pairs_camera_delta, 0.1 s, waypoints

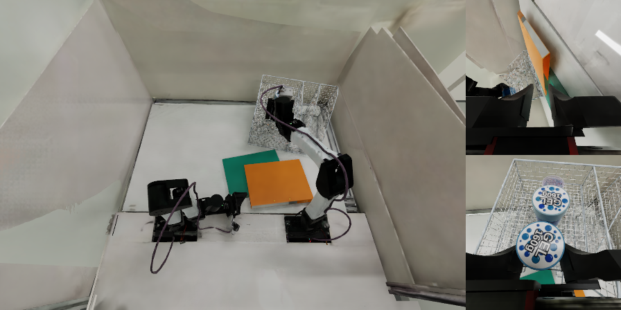R 218 -223 967, 8 -63 77, 100 7 -4, 66. L 51 204 936, 91 1 42, -36 53 77, 33. Camera 966, 1 -49 -87

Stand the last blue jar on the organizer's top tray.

R: position x=+8 y=+4 z=+3 rotation rx=+2.2 ry=-0.1 rz=+2.1 grip=-31 | L: position x=+0 y=-2 z=-7 rotation rx=+0.6 ry=+1.4 rz=-0.3 grip=-1
